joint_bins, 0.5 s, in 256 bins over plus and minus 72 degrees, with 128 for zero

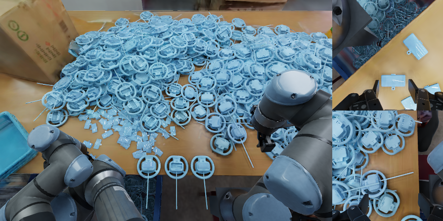R joints -50 -49 -132 -98 79 130, 251 -340 202, 0 -25 -97, -100 -1 0, 87. L joints -40 -44 -161 -65 90 -89, 198 333 23, 0 0 -100, 66 75 0, 57. Camera 60 -13 762, 46 0 -89, 0 -100 0

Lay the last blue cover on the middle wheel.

128 128 128 128 128 128 255 128 127 127 129 128 129 167
